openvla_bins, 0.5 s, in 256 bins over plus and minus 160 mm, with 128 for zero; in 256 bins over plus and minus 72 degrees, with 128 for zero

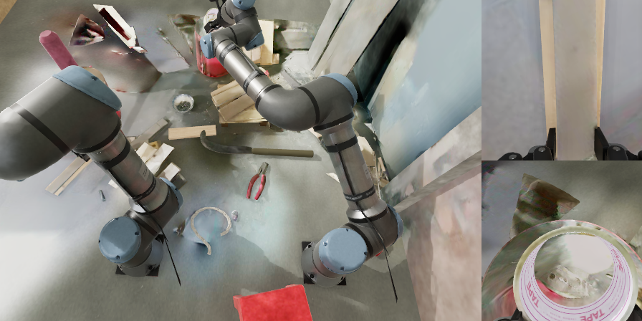R -99 -566 1216, -36 -10 93, 84 -46 27, 84. L -624 -16 1129, -1 46 89, -86 -46 23, 38. Camera 1019, 2 -48 -87

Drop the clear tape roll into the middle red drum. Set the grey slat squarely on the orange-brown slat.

128 128 128 128 128 128 130 128 128 128 128 128 128 0
